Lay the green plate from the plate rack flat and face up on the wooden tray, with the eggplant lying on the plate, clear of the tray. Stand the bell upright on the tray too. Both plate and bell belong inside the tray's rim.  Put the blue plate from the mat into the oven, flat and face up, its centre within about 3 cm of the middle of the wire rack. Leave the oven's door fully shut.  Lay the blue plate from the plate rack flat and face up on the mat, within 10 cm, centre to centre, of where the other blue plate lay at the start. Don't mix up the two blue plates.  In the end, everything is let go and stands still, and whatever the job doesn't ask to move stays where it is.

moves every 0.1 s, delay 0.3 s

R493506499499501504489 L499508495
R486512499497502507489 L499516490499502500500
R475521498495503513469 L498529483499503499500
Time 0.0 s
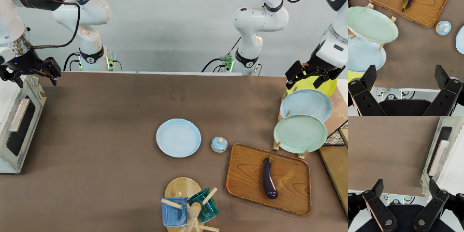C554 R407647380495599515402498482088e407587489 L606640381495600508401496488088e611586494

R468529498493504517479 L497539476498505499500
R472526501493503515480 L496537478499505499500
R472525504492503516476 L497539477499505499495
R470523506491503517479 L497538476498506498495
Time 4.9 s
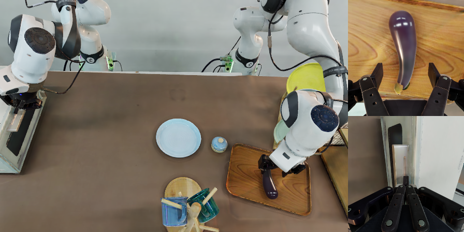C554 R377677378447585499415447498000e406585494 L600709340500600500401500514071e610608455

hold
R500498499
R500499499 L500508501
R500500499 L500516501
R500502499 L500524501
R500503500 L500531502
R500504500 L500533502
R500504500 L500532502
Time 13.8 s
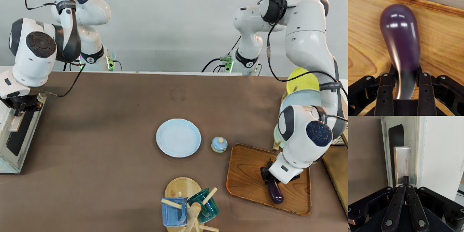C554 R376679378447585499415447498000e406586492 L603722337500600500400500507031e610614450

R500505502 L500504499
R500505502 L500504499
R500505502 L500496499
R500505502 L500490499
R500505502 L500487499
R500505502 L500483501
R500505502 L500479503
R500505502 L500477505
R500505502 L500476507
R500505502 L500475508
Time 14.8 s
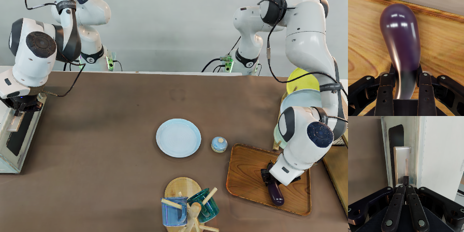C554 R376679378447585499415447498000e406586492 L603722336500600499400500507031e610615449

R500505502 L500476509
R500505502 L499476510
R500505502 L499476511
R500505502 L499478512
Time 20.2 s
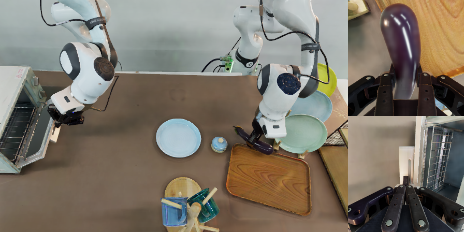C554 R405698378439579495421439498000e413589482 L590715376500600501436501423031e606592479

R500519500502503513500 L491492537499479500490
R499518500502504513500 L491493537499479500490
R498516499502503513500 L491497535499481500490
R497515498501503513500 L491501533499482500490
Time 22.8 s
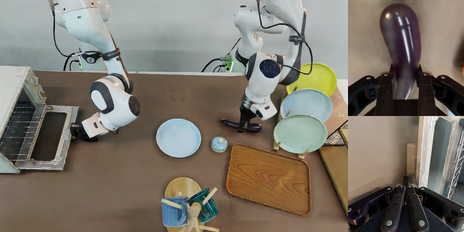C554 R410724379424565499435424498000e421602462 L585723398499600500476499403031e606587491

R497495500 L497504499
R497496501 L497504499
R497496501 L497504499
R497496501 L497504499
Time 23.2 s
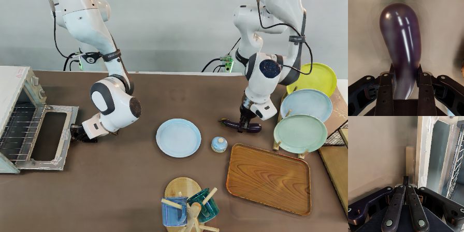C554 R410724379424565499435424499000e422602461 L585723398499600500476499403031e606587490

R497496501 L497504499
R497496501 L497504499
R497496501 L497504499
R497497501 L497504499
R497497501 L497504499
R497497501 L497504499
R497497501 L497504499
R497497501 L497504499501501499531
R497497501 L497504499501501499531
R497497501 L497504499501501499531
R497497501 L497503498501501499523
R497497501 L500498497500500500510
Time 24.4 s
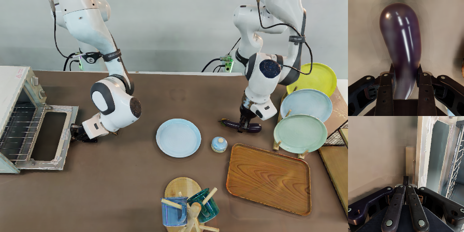C554 R410724379424564499436424499000e422602461 L584723398500600500476499403034e606587490

R497497501 L503495497
R497497501 L504495499
R497497501 L504495499
R497497501 L504495499
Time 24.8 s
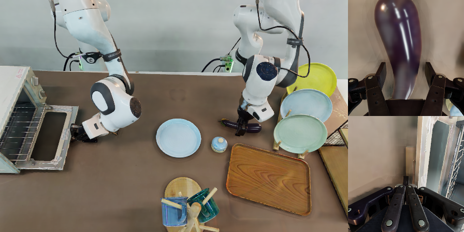C554 R410724379424564499436424499000e422602461 L583725398500600500475500403061e605588488

R497497501 L504495499
R497497501 L503495499
R497497501 L503496500
R503493501 L502487501
R510490501 L501477502
R517486502 L501467502
R523486502 L502458503
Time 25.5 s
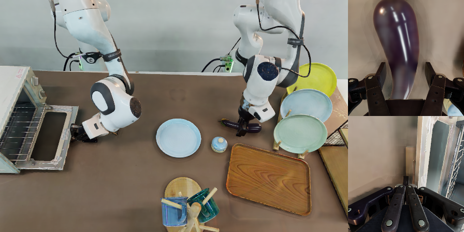C554 R410724379424564499436424499000e422602461 L583725397500600500476500403061e605588489

R530486504 L506453503501501499500
R536486506501499497500 L510452503502501499500
R550476508501499496500 L523446497507502497500
R563466510501499495500 L534441490511503496500
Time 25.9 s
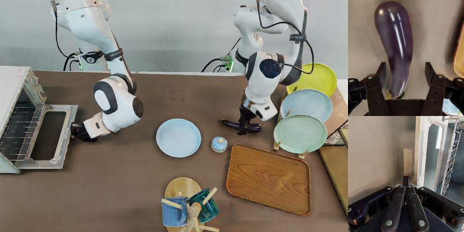C554 R411719377421562499438421500000e423602462 L583718396500600501476501403061e606587491

R567467513502497494500 L538444485512504495494
R567471516503495493500 L537449482511505495494
R553483516503494493500 L529465485508505495494
R550492518504492493514 L528473484509505494500
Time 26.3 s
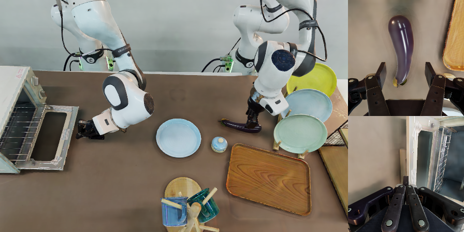C554 R421711377421561498439421500000e426602463 L588703394501600509476509403061e608586495

R550497520505489492505 L530477483511505493500
R546500521505490492500 L528481483510505494500
R550502524506487491500 L531479480511505494494
R553503526506484491500 L535477479512505493494
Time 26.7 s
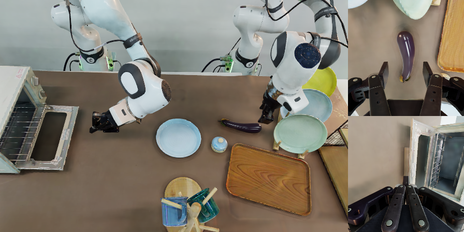C554 R435703378422562493438422495007e429600467 L596689391503598518475518405055e609586493

R547505525505485491500 L532480482511505493494
R549506528505483490507 L535479479512505493500
R550507529506482490507 L539480479514505493500
R544507528506484490507 L536483481513505493500
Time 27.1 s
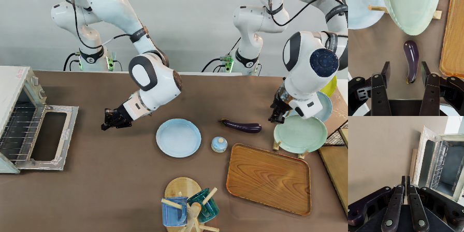C554 R446702380425565487437424484005e430599470 L603682388507596528473529408049e609589485

R546506530506483490500 L540485478514505493494
R548507531506481490500 L543487477515505493494
R543507529506483491500 L539489479514505493494
R542506530506484491506 L539491479514504493500
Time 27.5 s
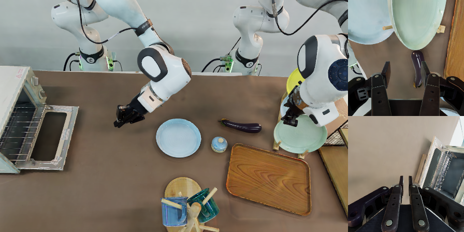C554 R458702384431569478437428471012e431597473 L611675384511591539473541413049e608594475

R542505530506484491506 L540492479515505493500
R544506530506483491508 L541496485518505492500
R545506531506483491500 L541500488519505492500
R546505532506483491505 L532505492516504493500
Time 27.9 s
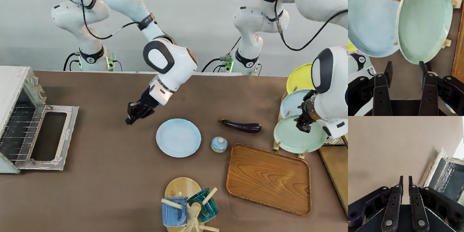C554 R469702388438573471439432458015e431596476 L621672380516584551472554420043e609603462

R546505532506483491500 L522508495511504494500
R548505534507481491507 L514505496506503496500
R551505535507480490505 L511499498503503497500
R544504533507483491500 L510494499502503497500
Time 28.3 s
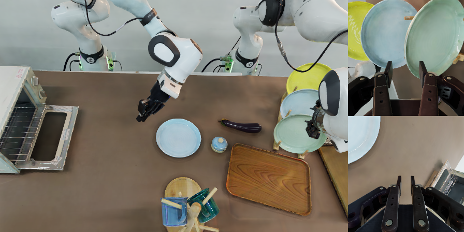C554 R480702391447577465444437447022e431595479 L630672379522574564473568431043e609615449

R544503534507483491500 L510492500501503497500
R546503534507482491500 L510494500501502497500
R542504532506484492500 L510496501501502498500
R544504534506483492507 L507497501501502498500
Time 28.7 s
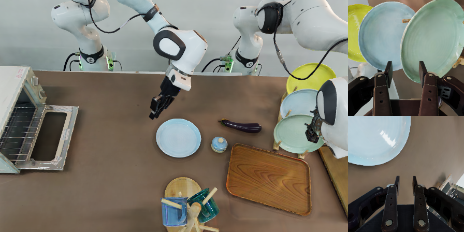C554 R492703395457581460451442435028e432594481 L631674378523571566474570434043e609620446

R546504535507482491508 L505499500
R542503533507484492507 L503500500
R541504532507484492500
R541504532507484492500
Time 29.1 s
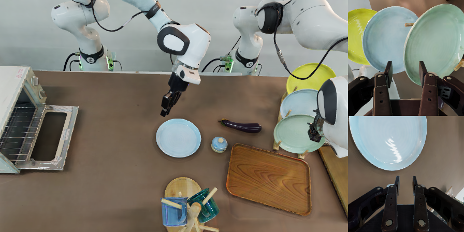C554 R504703399468584457460447425031e432594482 L633672378526571566474571434043e609620446

R541511530507484492505
R538516528507486492505
R532519525506489493505
R525523520506492494500
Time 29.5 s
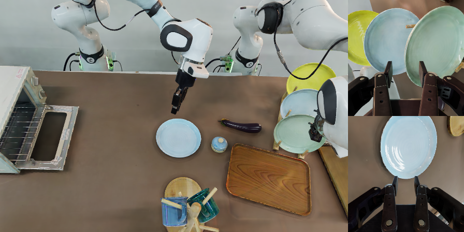C554 R514703403478587456470451418035e433594482 L633672378526570566474571435043e609620446

R520524516505494495500
R517524514504495496500
R515522512504496496500
R514520510503496496500
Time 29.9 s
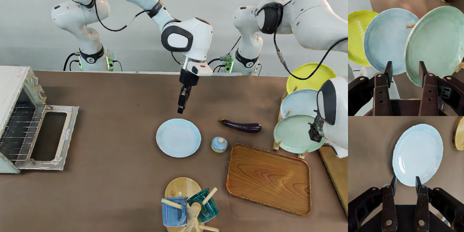C554 R519705405484589456476454414040e434594482 L633672378526570566474571435043e609620446

R514518508502497496500
R514517508502497496500
R514517508502497495500
R515514509502497495500
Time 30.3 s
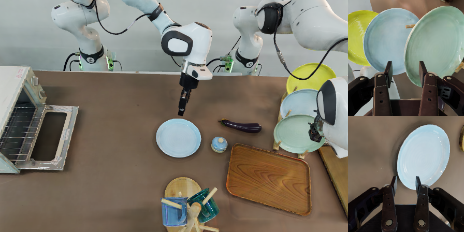C554 R520710406485590458478456413040e435595480 L633673378526570566474571435043e609620446

R515512510501498495500
R515509511501498495500
R515508511501498495500
R515508512501498495500
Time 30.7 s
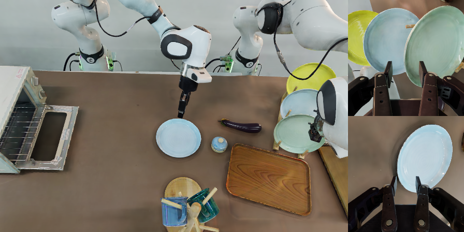C554 R520712405485590458478456413040e435596478 L633673378527570566474571435043e609620446

R514508512502499495500
R511507511502499496500
R507505509
R504503506
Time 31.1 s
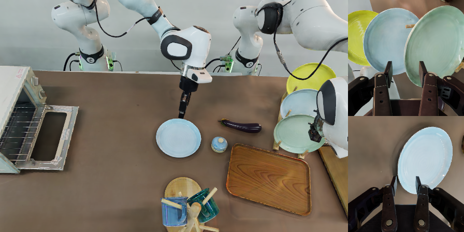C554 R521713405487590458479456413040e435597478 L633673378527570566474571435043e609620446

R501500503
hold
R498499499
R498499498
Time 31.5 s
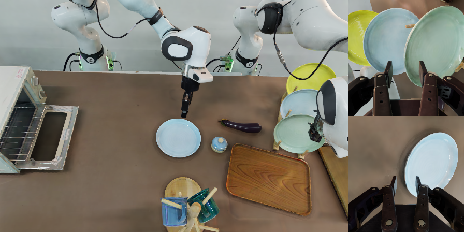C554 R524715408490591459479458412040e436597478 L633673378527570566474571435043e609620446

R498499499
hold
hold
hold
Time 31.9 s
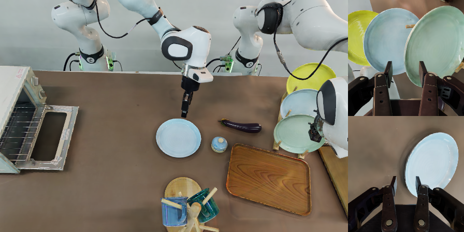C554 R524714408490591459478458412040e436597478 L633673378527570566474571435043e609620446

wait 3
R499506497 L502505505
R498513493 L504511511
R497519490 L505515515500500500495
R498524488 L506516521500500500495
R499524488499501500490 L504512522500499500489
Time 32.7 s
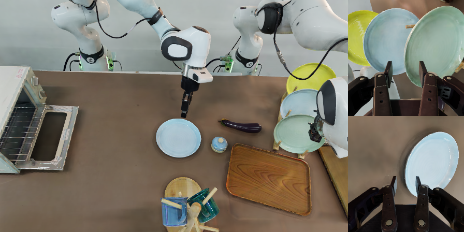C554 R523715408490591460478458412040e436597477 L633673378527570566474571435043e609619446

R501521489499501500490 L502508521500499500494
R503516491499501500487 L501504518499499500491
R504511492 L500502515
R505506492 L499501512
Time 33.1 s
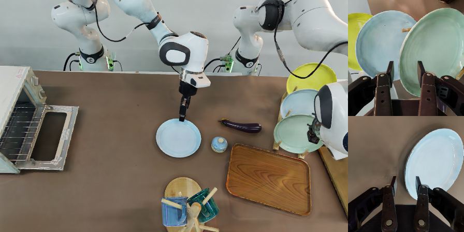C554 R522720406490591460478459412035e436598475 L636679380527570567473572436035e609617448

R505503492 L498500510
R505502492 L498499508
R505502493 L498499507
R506502493499500500473 L498499507499499500470
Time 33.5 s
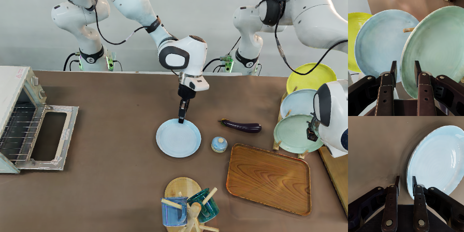C554 R521723405490591460478459411026e437600473 L636680383527569567473572436029e609614450

R506503494499500500473 L497499506499499500470
R505503496499500500474 L497499505499499500471
R504503498500500500491 L497500503500499500488
R502501499 L497503501
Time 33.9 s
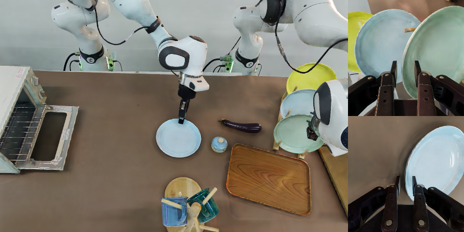C554 R521723404490591460478458412018e437600473 L636680383527570566473572435020e609612452

L497503500
L498503500
L498503500
L498503500
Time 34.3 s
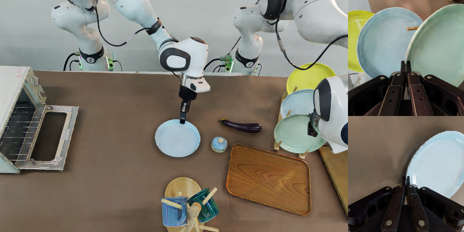C554 R522723403490591459478458412003e438601473 L636679385527570566474571435003e609611453

L498502500
L498502500
R500494501 L498494500
R500487501 L498486500
R500473501 L498470500
R499460502 L499455499
R497459504 L502452497
R492459506 L505457495
R489468507 L506470495
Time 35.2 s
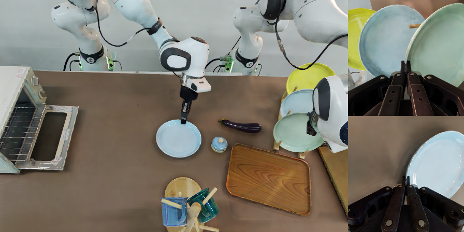C554 R524722402491591459478458412003e438601473 L635677386527569567474572436003e609611453

R487477508 L508481495
R486483508 L509487496
R486486508 L509490497
R486487508 L509490497
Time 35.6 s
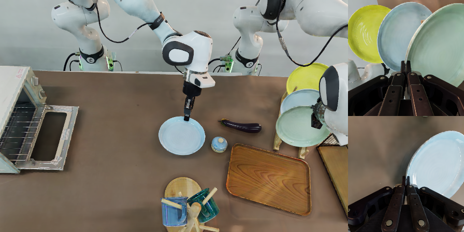C554 R526715401491591459478458412003e437599474 L634667385525570567475571434003e609611453

R486487508 L509490497
R487487507 L509491496
R489488505 L507494496
R492492504 L504498497
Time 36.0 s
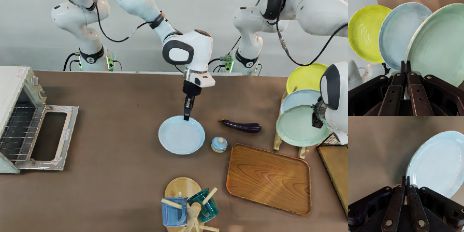C554 R525714402491591459478458412003e437599475 L634666385525570567475571435003e609611453

R495496503 L501501498
L500502499
R502502500
R504503498
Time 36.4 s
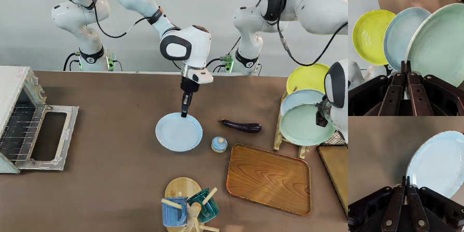C554 R522711403490591459478458412003e435597477 L636664385526570566474571435003e610611453

R504502498
R504502498
R504502498
R504502498
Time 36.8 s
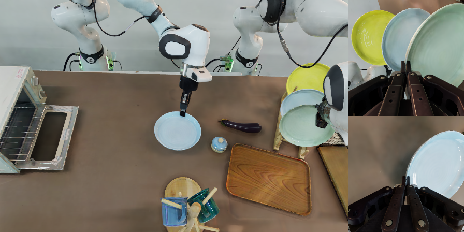C554 R521710404490591459478458412003e434596478 L636665384526570567474572435003e610612452

R504502498
R504502498
R504502498
R504502498
R504502498
R503503498
R502503499
R501502499
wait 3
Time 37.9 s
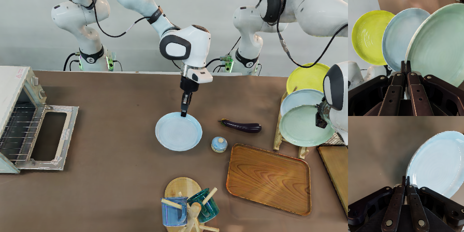C554 R522711404490591460478458412003e434596478 L636665384526570567474572435003e609612452

hold
hold
hold
hold
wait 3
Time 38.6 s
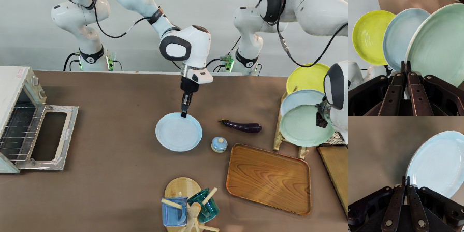C554 R523711403490591460478459412003e435597477 L636664384526570566474572435003e609612452

hold
hold
hold
R490494498499503500497 L493504496492497500497
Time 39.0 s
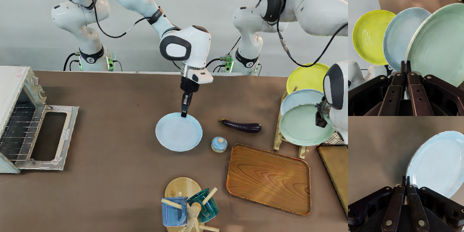C554 R522711403490591460478459412003e435597477 L636664385526570567474572435003e609611452

R482490496499507500497 L486507493486494501497
R472485494499511500497 L478509491480491501497
R464480494500514501497 L470509493477488502497
R458477496500515501497 L467509495475487503497
R456476498500516501497 L466510496475486504497
R454477500500516501497 L466511497475486504497
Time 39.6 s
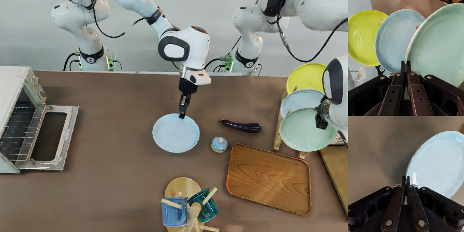C554 R519710401489591460473459413003e434596478 L634666382526577559477564427003e609607457

R454479502500516501497 L465512497475485505497
R454481502500516501497 L465512496475485505497
R454483502500516501497 L464511495474485505497
R453485501500517500497 L464509494474485505497
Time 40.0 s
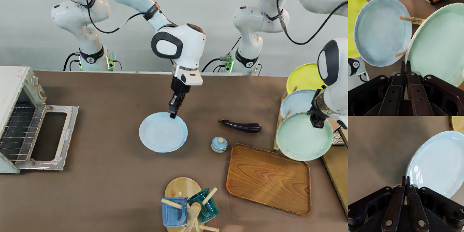C554 R509704397483591463461459417003e430593481 L627668379521589540484544412003e609597469

R453486501500517500497 L464508494474485505497
R453488501500517500497 L464507494475485505497
R453490502500517501497 L465507493475485506497
R453492502501517501497 L465507491475485506497
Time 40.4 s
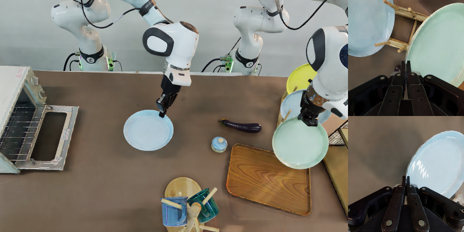C554 R498700395478591466449459424003e427591484 L620672376517597519493520402003e610590482

R454494502501518500497 L466507490474485505497
R454495502501518500497 L467509490474485505497
R454496502500518500497 L469510489474485504497
R455496502500517500497 L471512489476486503497
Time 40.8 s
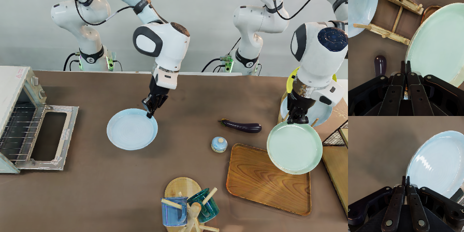C554 R486698392473591470438459433003e424590486 L611676374513599497504496400003e610586493

R456496503501517500497 L472514488477486502497
R453496502501519500497 L473520487480488502497
R450496501501520500497 L474525486482489503497
R457496502501517500497 L480521486486491503497
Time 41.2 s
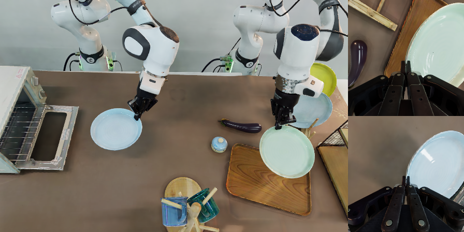C554 R474698389469592475428460444003e422589487 L602682371512596475515473405003e611585501

R456496502501517500497 L484525484490492503497
R455496503501519500497 L487530480494494503497
R460496505500517501497 L490528478496494503497
R458496503501517500497 L489534476497495503497
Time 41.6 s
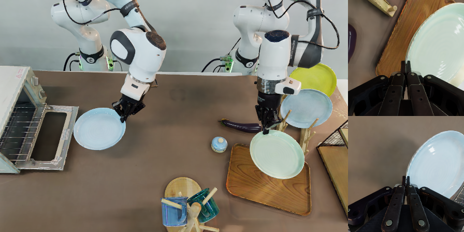C554 R461698386465592481419460456003e419589486 L594691372514591461521459411003e610585501

R457496502501518500497 L489538474497495503497
R462496503501517500497 L490533475497495503497
R460496502501517500497 L492534475497495503497
R459495501501517500497 L493534475497495503497
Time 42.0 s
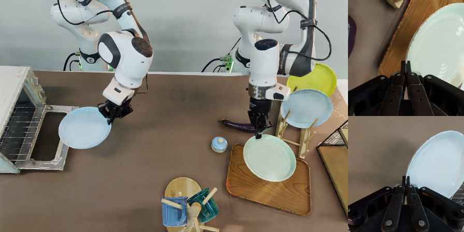C554 R449698383462592487413460470003e418589486 L590700372514590459522457413003e608586496

R465495502501515500497 L495528474497495503497
R466495502501513500497 L498524473497495503497
R467496502501512500497 L500521473497495503497
R465496503501510500497 L501517473497495502497
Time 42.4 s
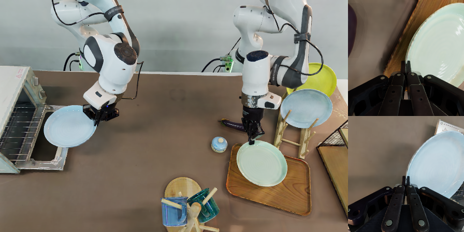C554 R437698382461592494410460483003e416589485 L588712372514590459522457413003e607588488

R464497503501510500497 L501514474497495502497
R459498504501508499497 L500508474497495502497
R456499505501506499497 L499504475497496503497e489509483
R453499506501504499497 L499502476497496502497e489508486
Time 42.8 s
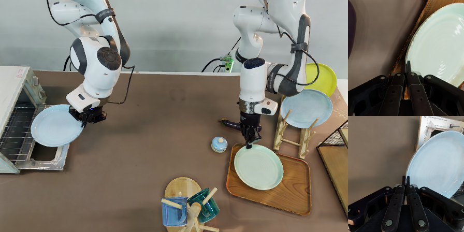C554 R426698380460592497409460492003e414589484 L588719372514590459522457413003e606590483

R465499508 L499501477497496502497
R464500509 L498501479498495502497
R463500509 L498500479498495503497
R460500509 L499500480498495503497
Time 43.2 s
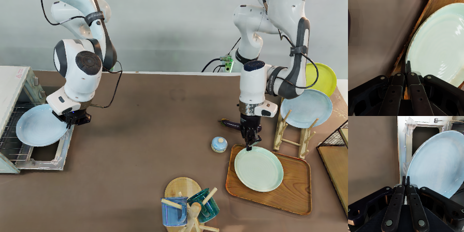C554 R413699379460592501408460499003e411588484 L588720371514590458522456413003e605591481

R464499508 L499500484499496502497
R470498508 L499500489
R475498508 L498500495e491502499
R478498508 Le491500502
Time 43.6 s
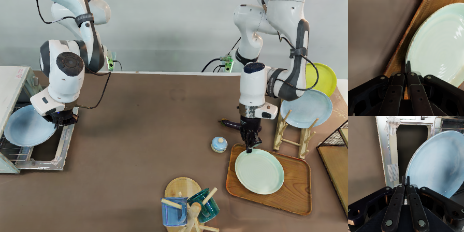C554 R402700379461592502408461500003e409588485 L588720367514589457525455414003e604592479

R479498507500497501497 L500499503
R484498507499497502497 L500499504
R487501507499497502497 L501499504
R490503507499498502497 L503499503
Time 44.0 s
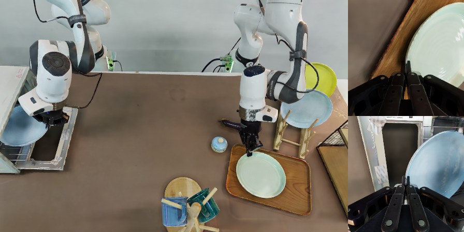C554 R394700379462593502407462500003e408588485 L587720364514589457528455415003e602593478

R491504508 L503499504
R492505507 L502499504e494499504
R493506506 L501499504e493499505
R495505505 L499499503
